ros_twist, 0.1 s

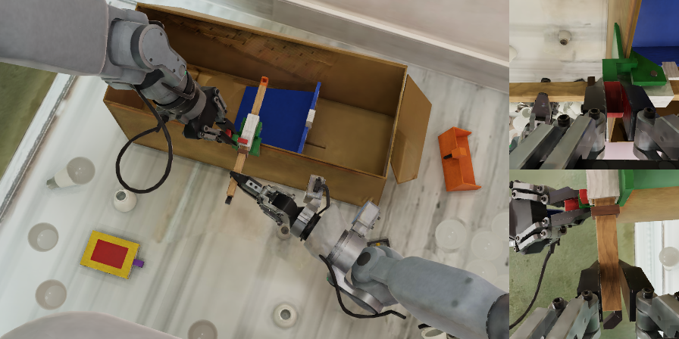R 383 105 228, 30 96 0, 0 0 -100, 16. L 444 128 237, 1 -50 -87, 100 1 1, 12. Camera 110 -14 1211, 29 9 -95, 30 -95 0

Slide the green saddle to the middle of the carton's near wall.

right_twist: {linear: {x: 0.000, y: 0.000, z: 0.000}, angular: {x: 0.00, y: 0.00, z: 0.00}}
right_gripper: {position: 0.001}
left_twist: {linear: {x: 0.001, y: 0.003, z: 0.006}, angular: {x: 0.00, y: 0.00, z: 0.00}}
left_gripper: {position: 0.000}
